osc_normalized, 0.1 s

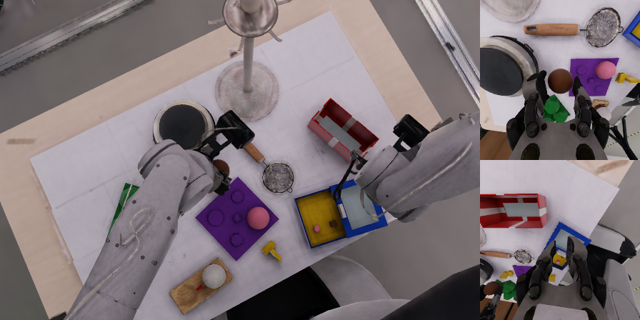R 218 -280 105, 8 -23 -97, -94 -35 0, 20. L 381 -7 87, 7 -28 -96, -96 -28 1, 47. Camera 230 20 1024, 16 -8 -98, -46 -89 0

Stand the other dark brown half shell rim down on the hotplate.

[0.000, 0.000, 0.000, 0.000, 0.000, 0.000, 0.67, 0.125, 0.026, 0.069, -0.001, 0.001, 0.061, 0.31]
